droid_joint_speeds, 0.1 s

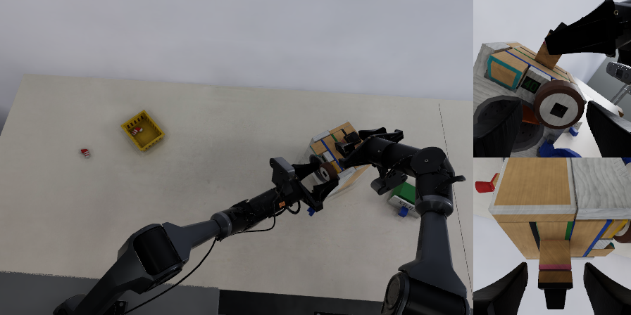R joints -15 99 -78 44 53 111, 439 -299 228, 59 37 -72, -52 86 2, 63. L joints -52 136 -88 7 -44 -33, 371 -241 170, 52 -85 -1, -74 -46 49, 69. Camera 71 -36 966, 39 2 -92, 6 -100 0

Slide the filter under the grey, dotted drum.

[-0.32, -0.28, -0.05, -0.17, 0.39, -0.24, 0.00, 0.02, -0.25, 0.57, -0.01, -0.32, 0.03, 0.30]
